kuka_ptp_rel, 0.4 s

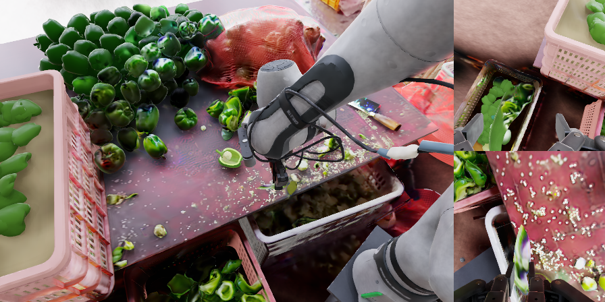R joints 10 5 -12 -154 8 142 -62, 337 -386 421, -26 8 -96, 75 -61 -26, 21. L joints 9 -64 4 -164 -1 128 12, 347 447 754, 48 1 -88, -1 -100 -2, 89. Camera 155 -11 1138, 41 -40 -82, -69 -73 1

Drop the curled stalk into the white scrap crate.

R: PTP_REL {A1 -1.09, A2 0.20, A3 0.02, A4 -4.22, A5 -0.27, A6 2.85, A7 -5.56}
R: GRIP(0.0)
